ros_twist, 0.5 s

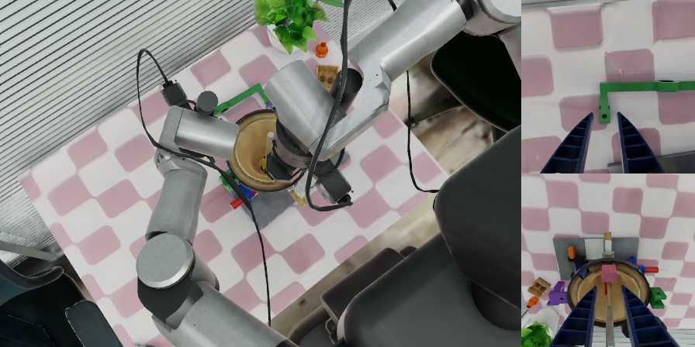R 312 17 243, 1 0 -100, -7 100 0, 31. L 530 117 63, 34 -5 -94, -8 -100 2, 31. Camera 153 208 1120, 20 -15 -97, -59 -81 0

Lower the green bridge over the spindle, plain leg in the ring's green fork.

right_twist: {linear: {x: 0.000, y: 0.000, z: 0.000}, angular: {x: 0.00, y: 0.00, z: 0.00}}
right_gripper: {position: 0.031}
left_twist: {linear: {x: 0.024, y: 0.002, z: -0.063}, angular: {x: 0.00, y: 0.00, z: 0.00}}
left_gripper: {position: 0.029}
